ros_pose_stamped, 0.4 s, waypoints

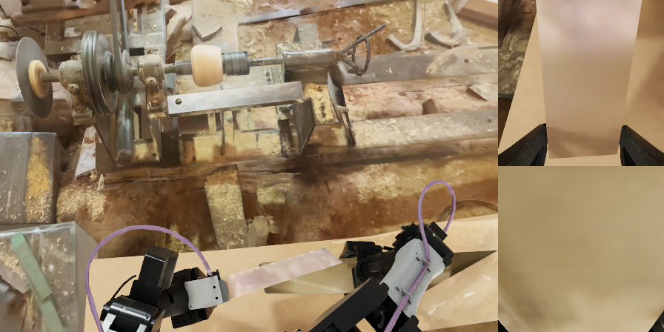R 157 -301 90, -1 40 -92, -100 3 2, 75. L 141 4 113, 12 -56 -82, -98 -18 -2, 49. Camera 80 -78 1011, 36 -3 -93, -7 -100 0
right_pose: {position: {x: 0.1569, y: -0.3008, z: 0.0899}, orientation: {x: -0.682, y: 0.702, z: 0.149, w: 0.140}}
right_gripper: {position: 0.0747}
left_pose: {position: {x: 0.1407, y: 0.0036, z: 0.1129}, orientation: {x: 0.729, y: -0.614, z: 0.239, w: 0.184}}
left_gripper: {position: 0.0493}

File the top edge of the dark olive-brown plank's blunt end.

right_pose: {position: {x: 0.1523, y: -0.3041, z: 0.1071}, orientation: {x: -0.687, y: 0.692, z: 0.162, w: 0.149}}
right_gripper: {position: 0.0337}
left_pose: {position: {x: 0.1424, y: -0.0058, z: 0.0999}, orientation: {x: 0.725, y: -0.615, z: 0.248, w: 0.186}}
left_gripper: {position: 0.0067}
